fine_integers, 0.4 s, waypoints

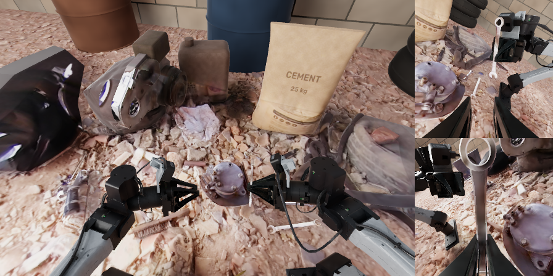R 211 -88 310, 29 93 -23, 83 -36 -42, 10. L 207 79 316, 18 -97 -16, -84 -24 48, 27. Camera -51 41 850, 64 -2 -77, -5 -100 -2
21089,-8828,30969,-17610,-7667,-9928,1035,20743,7908,31600,16484,-7699,9025,2666

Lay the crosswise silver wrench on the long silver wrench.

22920,-20543,23866,-22431,-11414,-10133,0,24954,15086,20418,20134,-12135,9913,2596
